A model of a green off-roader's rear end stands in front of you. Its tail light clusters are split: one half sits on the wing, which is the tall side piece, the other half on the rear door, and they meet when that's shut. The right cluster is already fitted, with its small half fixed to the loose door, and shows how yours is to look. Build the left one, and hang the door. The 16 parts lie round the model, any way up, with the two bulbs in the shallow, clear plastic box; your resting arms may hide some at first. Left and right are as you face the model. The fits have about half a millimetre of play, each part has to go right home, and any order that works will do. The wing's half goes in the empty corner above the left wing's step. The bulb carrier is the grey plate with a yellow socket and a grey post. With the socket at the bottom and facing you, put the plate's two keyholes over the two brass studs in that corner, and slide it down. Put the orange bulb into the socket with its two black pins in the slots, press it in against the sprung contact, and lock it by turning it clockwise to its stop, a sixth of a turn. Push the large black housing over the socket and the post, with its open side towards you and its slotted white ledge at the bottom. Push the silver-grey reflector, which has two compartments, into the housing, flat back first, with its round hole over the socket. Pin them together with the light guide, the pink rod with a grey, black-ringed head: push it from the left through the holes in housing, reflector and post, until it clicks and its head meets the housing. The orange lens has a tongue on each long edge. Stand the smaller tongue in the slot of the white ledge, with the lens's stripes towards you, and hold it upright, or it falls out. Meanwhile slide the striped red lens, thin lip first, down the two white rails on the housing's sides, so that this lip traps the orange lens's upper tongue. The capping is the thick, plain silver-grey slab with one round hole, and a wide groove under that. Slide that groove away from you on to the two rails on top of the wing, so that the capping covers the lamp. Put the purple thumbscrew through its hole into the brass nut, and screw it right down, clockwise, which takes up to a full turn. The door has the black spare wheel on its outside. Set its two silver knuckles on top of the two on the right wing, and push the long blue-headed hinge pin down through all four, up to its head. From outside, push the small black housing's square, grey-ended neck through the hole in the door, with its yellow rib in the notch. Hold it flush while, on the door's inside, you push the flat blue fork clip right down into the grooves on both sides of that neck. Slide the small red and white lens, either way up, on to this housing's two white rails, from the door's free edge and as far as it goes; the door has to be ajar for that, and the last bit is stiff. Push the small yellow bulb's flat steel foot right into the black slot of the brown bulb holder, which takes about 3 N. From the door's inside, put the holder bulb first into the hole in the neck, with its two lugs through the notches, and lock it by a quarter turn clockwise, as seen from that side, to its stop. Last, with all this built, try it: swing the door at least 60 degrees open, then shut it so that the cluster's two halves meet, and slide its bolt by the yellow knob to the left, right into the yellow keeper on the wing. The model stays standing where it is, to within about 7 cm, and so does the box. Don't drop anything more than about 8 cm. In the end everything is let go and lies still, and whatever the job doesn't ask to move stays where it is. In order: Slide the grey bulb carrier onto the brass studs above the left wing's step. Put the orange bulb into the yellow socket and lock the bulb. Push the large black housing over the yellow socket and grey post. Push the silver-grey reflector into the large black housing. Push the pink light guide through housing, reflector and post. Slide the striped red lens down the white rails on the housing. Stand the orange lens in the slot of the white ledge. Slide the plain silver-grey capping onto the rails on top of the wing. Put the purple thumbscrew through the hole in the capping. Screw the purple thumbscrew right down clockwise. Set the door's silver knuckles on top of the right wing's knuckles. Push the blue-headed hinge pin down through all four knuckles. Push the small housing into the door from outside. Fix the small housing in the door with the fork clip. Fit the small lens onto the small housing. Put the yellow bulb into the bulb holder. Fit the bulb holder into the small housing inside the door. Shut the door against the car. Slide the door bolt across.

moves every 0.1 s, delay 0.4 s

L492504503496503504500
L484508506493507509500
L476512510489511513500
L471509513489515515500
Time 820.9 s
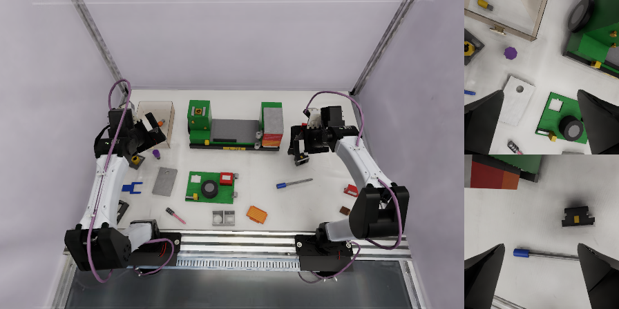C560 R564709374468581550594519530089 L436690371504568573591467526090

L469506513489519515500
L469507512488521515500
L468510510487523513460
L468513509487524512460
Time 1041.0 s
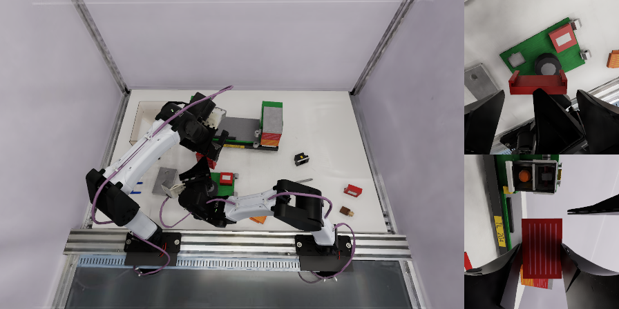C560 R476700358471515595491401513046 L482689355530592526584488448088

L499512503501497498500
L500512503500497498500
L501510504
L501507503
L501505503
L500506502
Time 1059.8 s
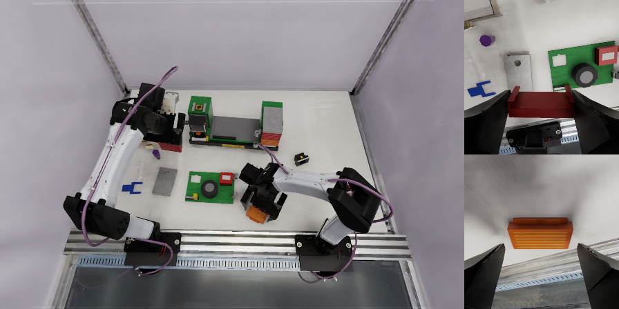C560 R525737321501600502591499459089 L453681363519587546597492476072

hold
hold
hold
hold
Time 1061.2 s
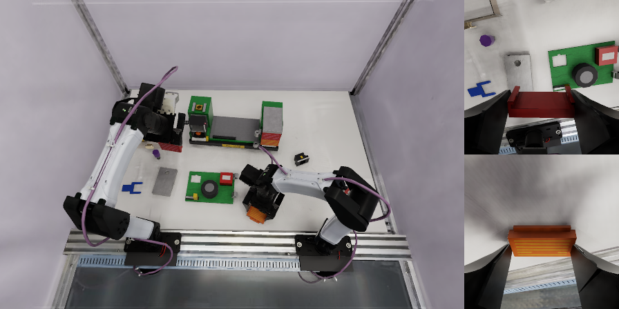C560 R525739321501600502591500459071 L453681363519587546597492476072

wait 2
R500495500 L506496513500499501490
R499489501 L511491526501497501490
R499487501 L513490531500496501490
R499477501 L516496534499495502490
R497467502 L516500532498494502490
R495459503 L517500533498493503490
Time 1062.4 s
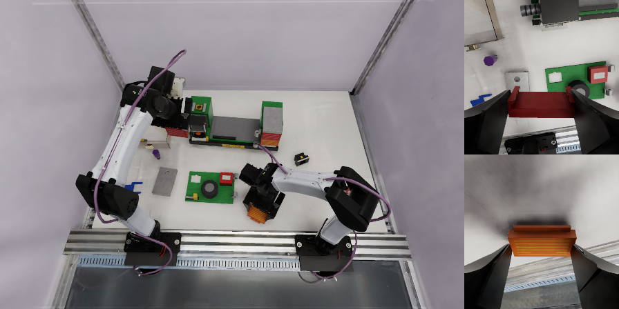C560 R525737321503600501591498459072 L459676377517586549597493478072

R496454509509492501490 L520523530499492502490
R497467509509492500490 L512522520499493502490
R492477516513489501490 L507513514500495501490
R488484522517486502490 L503504509502496501490
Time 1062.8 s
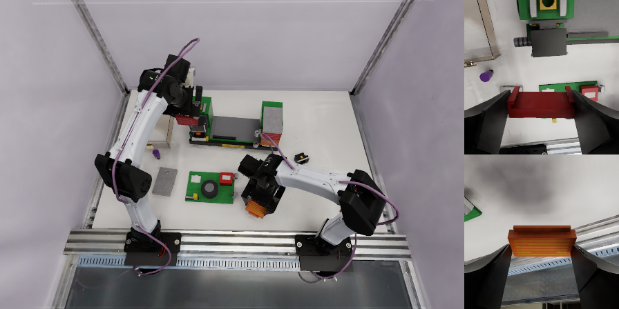C560 R523722323500600503591501459072 L468677391512585551599495484072

R482487529521483503490 L501498506503497500490
R474488536525482505490 L501499505502497500490
R468487541527482506490 L501500503
R465487544528482506490 L501500503
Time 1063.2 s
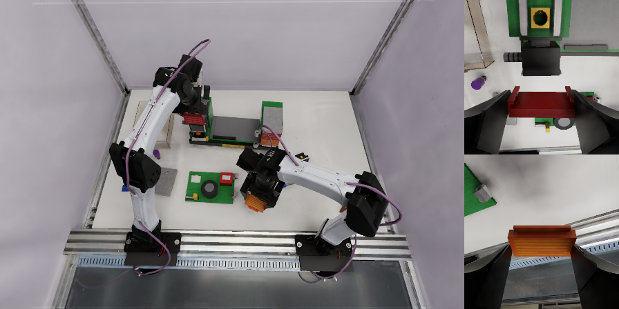C560 R522717326500600509593503464072 L471683395509587548599496488072

R463486545529483505490 L501501503
R462484546530483505490 L502502502
R460481546531484504490 L501502502
R459478547532485504490 L501502501
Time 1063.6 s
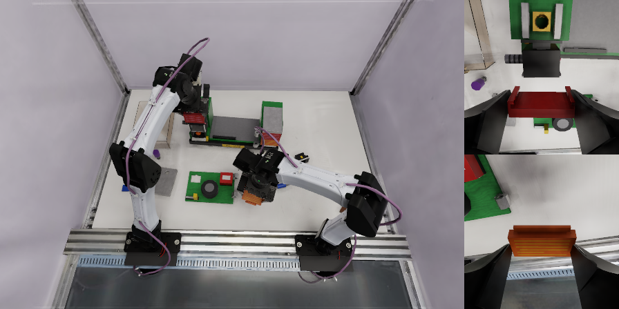C560 R518717333495596527598510481072 L471683395508586550599496490072

R458475547533487504490
R457471548534488504490
R455465549534490504490
R454462549535491504490
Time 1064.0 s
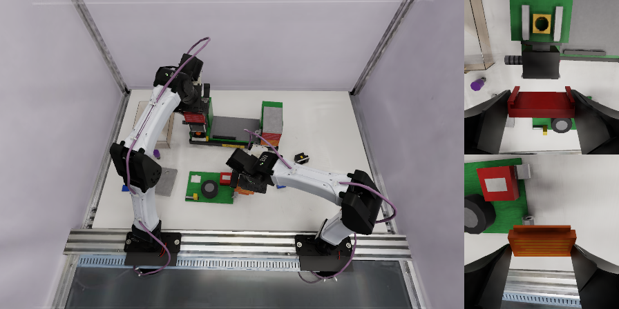C560 R512718342490590543599513496072 L471683396508586550600497491072

R453458549535493504490
R451453548536495504490
R460455539529497505490
R460452538529499505490
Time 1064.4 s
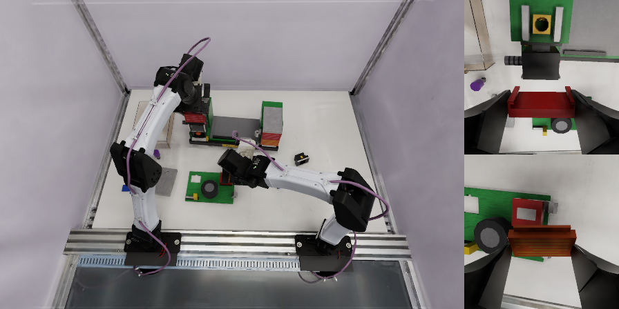C560 R502716353484576563599511513072 L471683396507586550600497491072

R461450537529500505490
R465453532526501505490
R462451532527502505490
R462449532528504505490
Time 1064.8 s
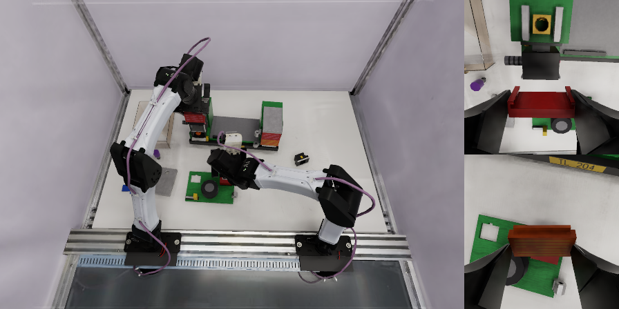C560 R493712363480560577598505521072 L471683396507586550600497491072

R467451529525504505490
R466451528525506505490
R468451527525507505490
R466450527526509505490
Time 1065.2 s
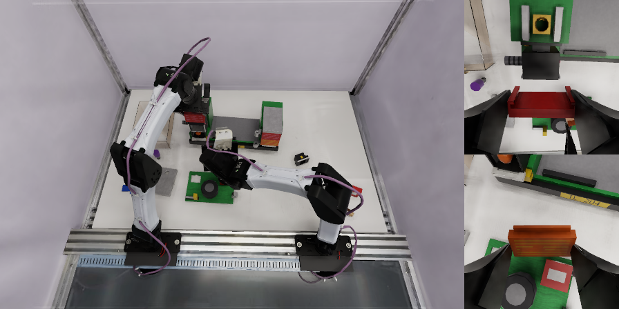C560 R485708371480545587597499523072 L471683396507586550600497491072

R466453525526510505490
R472457520523511505490
R476460518521512506490
R482464515519513507490
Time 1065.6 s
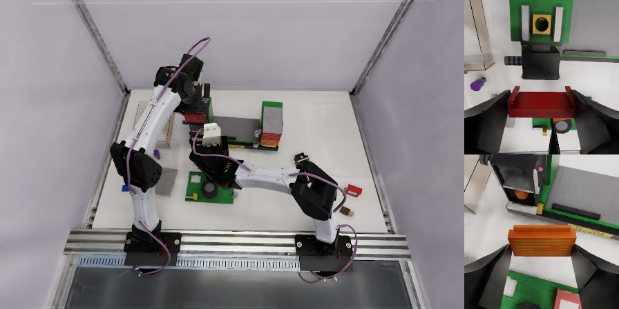C560 R478704378483531594598493520072 L471683396507586550600497491072

R485468513517513507490
R488476510515512507490
R490481508513511507490
R492489509511510508490
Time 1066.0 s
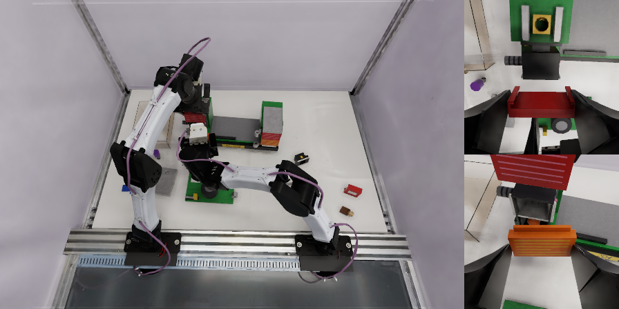C560 R470701385491513599599487510072 L471683396507586550600497491072

R494493510509508508490
R495489508507506508490
R495489507506504508490
R496487508505503509490
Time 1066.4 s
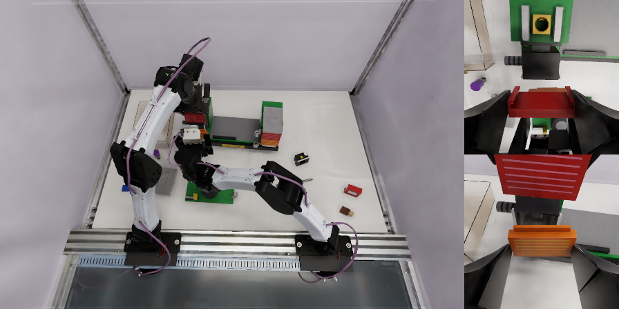C560 R468703389501503600599485499072 L471683396507586550600497491072

R496487509505502509490
R496487508504502508490
R496488508504501508490
R495488507504501508490
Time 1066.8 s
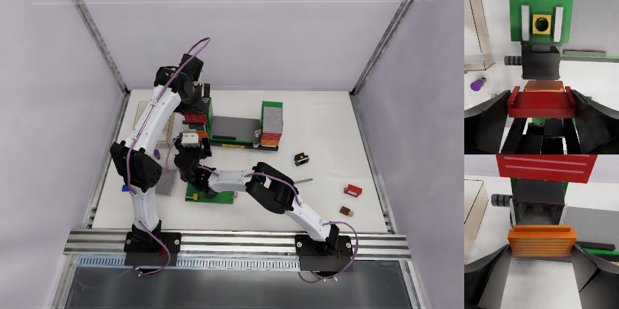C560 R467707390504500600599485496072 L471683396507586550600497491072

R494487507504500508490
R494489507504500507490
R494489508504500507490
R493489508504500507490
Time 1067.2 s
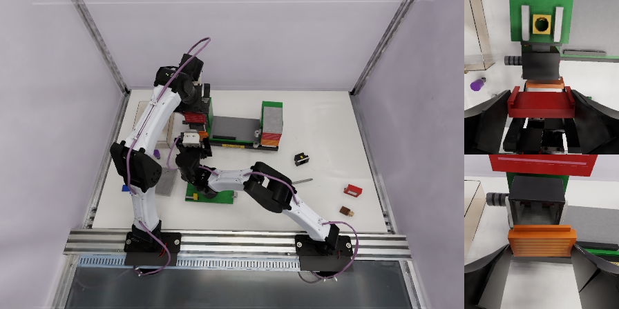C560 R468709392505500600599486495072 L471683396507586550600497491072

R493486506504499507490
R492482505504499507490
R492480503504499507490
R492480503504499507490
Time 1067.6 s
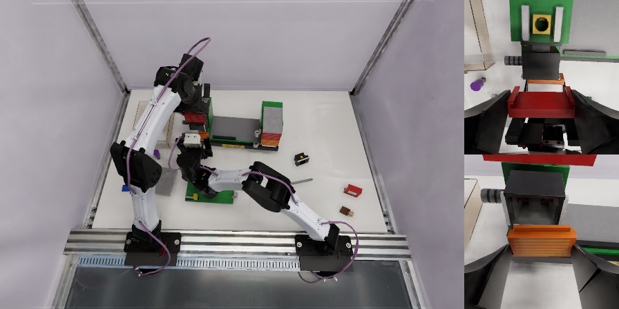C560 R468712393506500600599486494072 L471683396507586550600497491072

R492480503504499507490
R492481503503499507490
R492483503503499506490
R495488502502499504490
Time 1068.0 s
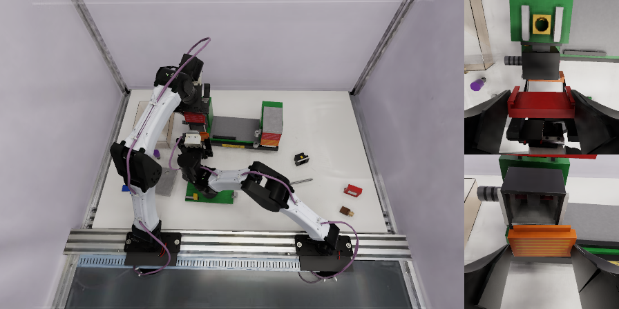C560 R468713394507499600599487493072 L471683396507586550600497491072

R497494501
hold
hold
hold
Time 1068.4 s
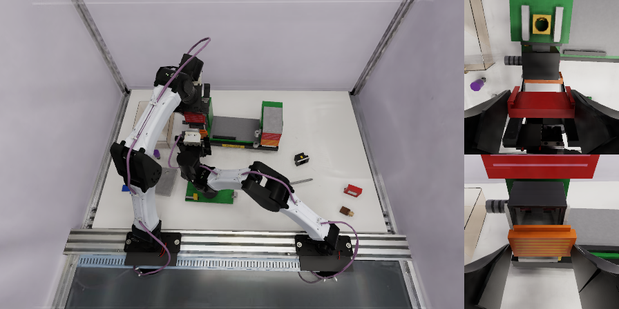C560 R467708395507497600599493493072 L471683396507586550600497491072

R499503501
R499506502
R499508503
R499510503
R499511504
R498510503501499500490
R498506502
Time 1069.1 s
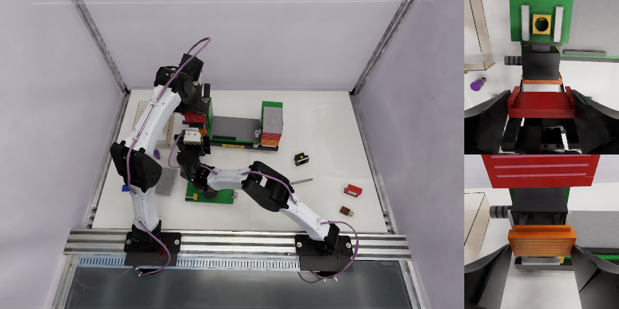C560 R466708395506497600600493493072 L471683396507586550600497491072

R499503501
hold
hold
hold
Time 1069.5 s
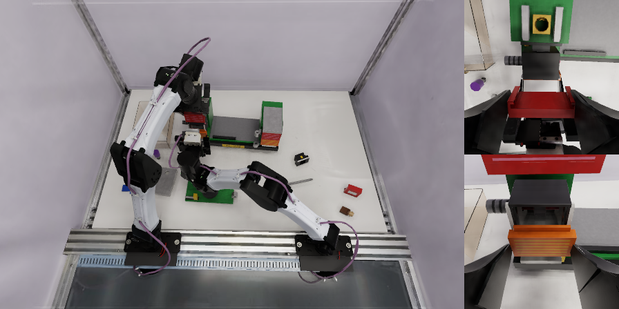C560 R466711396506497600599492493072 L471683396507586550600497491072

R500502501
R500502500
R500502500
R500503500
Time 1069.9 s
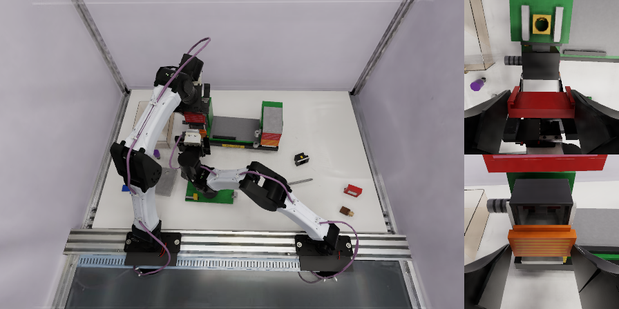C560 R466711396506496600600493494072 L471683396507586550600497491072

R500503500
R501503500
R501502500
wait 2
R501503500
R501505500
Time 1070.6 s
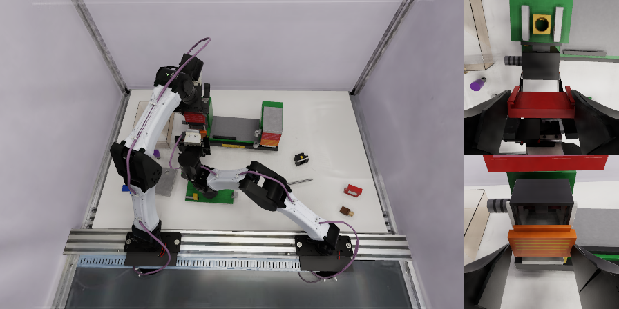C560 R466711396506496600600493494072 L471683396507586550600497491072

R500506500
R500508500
R501510500
R501511500
R501510500
R501509500
R501507500
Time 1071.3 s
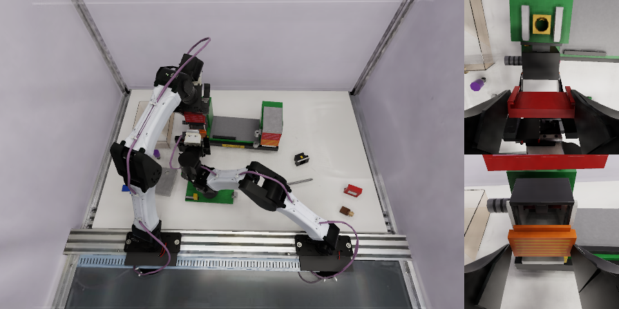C560 R466712396506496600600494494072 L471683396507586550600497491072

R501506500
R501506500
R501506500
R501506500
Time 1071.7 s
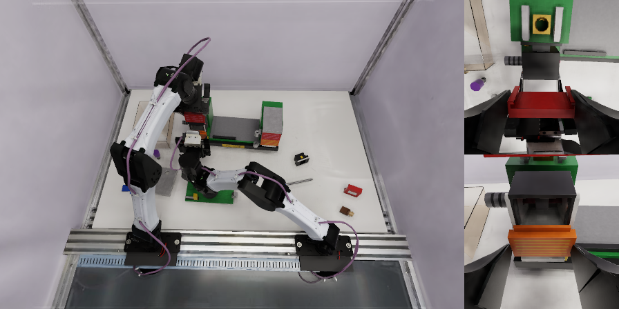C560 R466713396506495600600493494072 L471683396507586550600497491072

R501506500
R501506500
R501506500
R501506500
R501506500
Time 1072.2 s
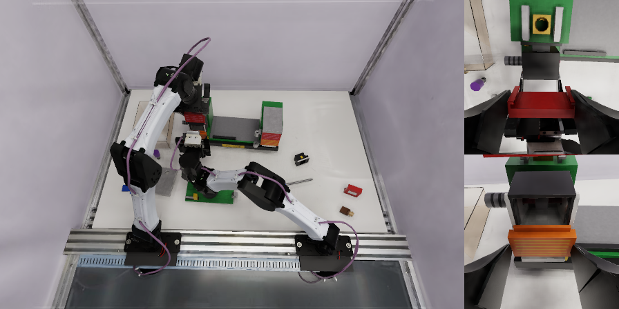C560 R466713396506495600600494494072 L471683396507586550600497491072

R501506500
R501506500
R501505500
R501505500
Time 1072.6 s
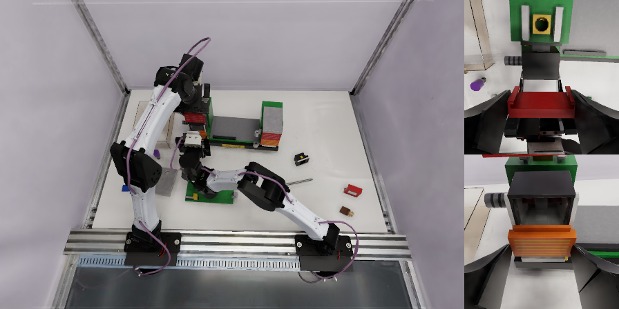C560 R466713396506495600600494494072 L471683396507586550600497491072

R501505500
R501505500
R500505500
R501505500
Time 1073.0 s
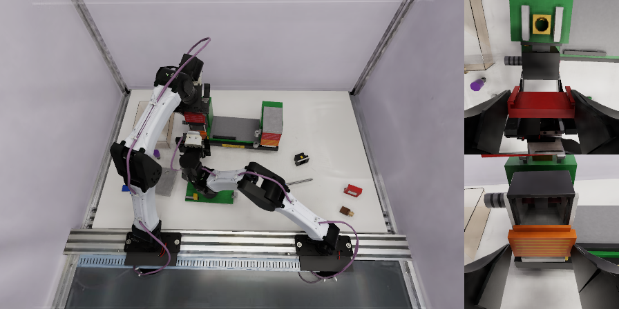C560 R466713396506495600600495494072 L471683396507586550600497491072

R501505500
R500504500
R500504500
R500504500
R500504500
R501506500498502498490
R502507500498504497490
R501507499498505498490
R500506498498505497490
R498505498499503498490
R497505497499501498490
R498504498499498498490
R498504499499496498490
R499504500499494498490
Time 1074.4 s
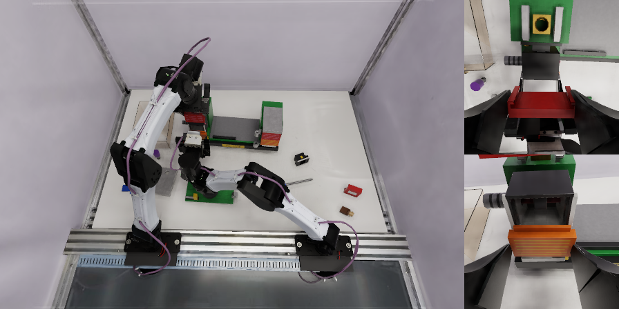C560 R466713396508495600600496492072 L471683396507586550600497491072

R501504501499493498490
R502502501500495498490
R503503502500498498490
R502503501499501498490
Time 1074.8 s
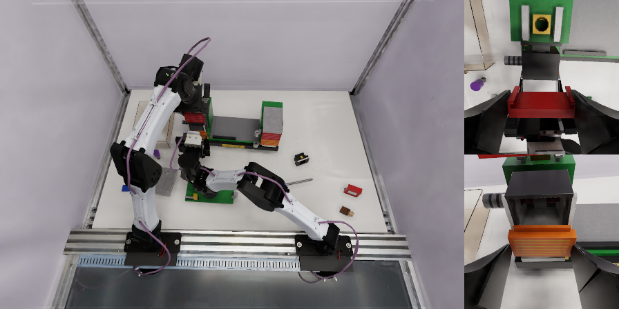C560 R466714396507496600600495493072 L471683396507586550600497491072

R502503500499503498490
R501503500499504498490
R499502500499505499490
R499502500499504499490
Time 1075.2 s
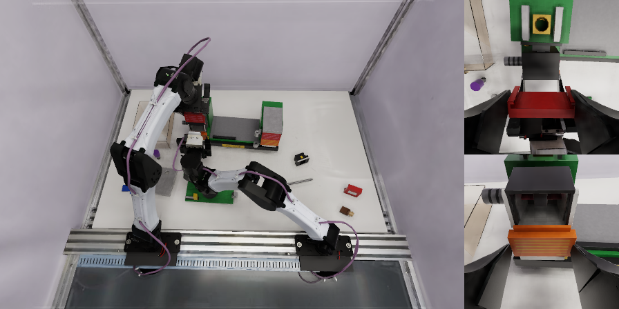C560 R466714396503496600600495496071 L471683396507586550600497491072

R500502500500502499490
hold
R500502500
R500502500
R500502500
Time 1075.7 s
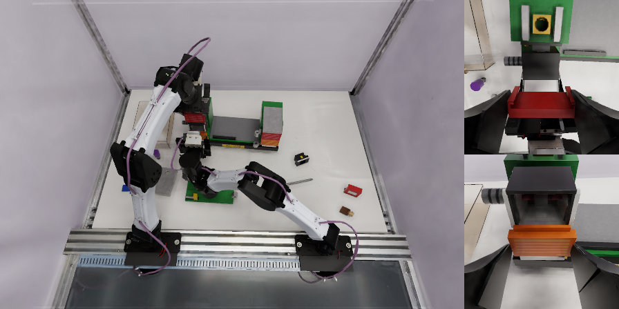C560 R466714396505496600600493495071 L471683396507586550600497491072

R500502500
R500502500
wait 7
L500504500501501501490
R500501501499501500490 L500507500
L500508501
L500501503505501500490
R500501502498501500490 L501495505507501499490
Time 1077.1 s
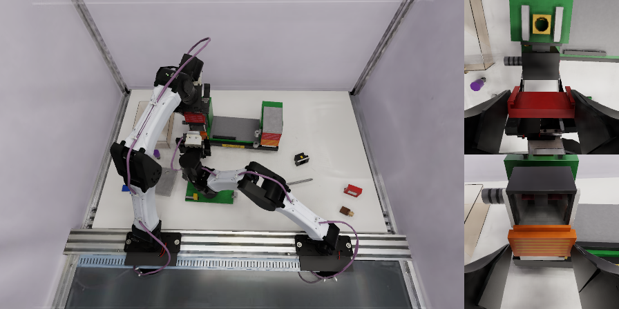C560 R466714396505496600600493495071 L471683396507586550600497491072

R500501502 L500494505507501499490
R500500502 L501489506508501499490
R500500502 L501487506507501499490
R500500502 L500486505507501499490
